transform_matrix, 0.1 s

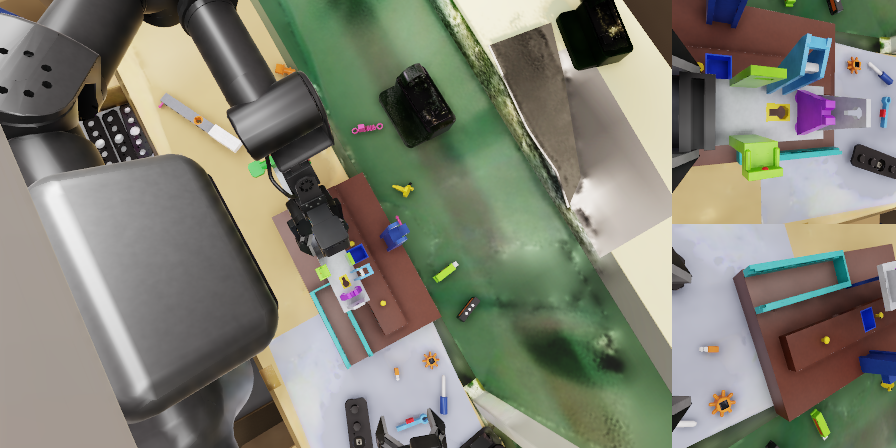R 200 -331 151, 20 55 -81, 94 -34 0, 83. L 224 35 196, -3 -48 -88, -100 3 2, 56. Camera 192 -67 973, 8 16 -98, 88 -48 0
right matrix: 0.276 0.940 0.202 0.200 0.760 -0.342 0.552 -0.331 0.588 0.001 -0.809 0.151; gripper: 0.083
left matrix: -0.019 -0.999 -0.032 0.224 -0.876 0.032 -0.481 0.035 0.482 0.019 -0.876 0.196; gripper: 0.056

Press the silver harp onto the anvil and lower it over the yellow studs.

right gripper: 0.082
left matrix: -0.020 -1.000 -0.016 0.258 -0.869 0.025 -0.495 -0.013 0.495 0.004 -0.869 0.198; gripper: 0.043
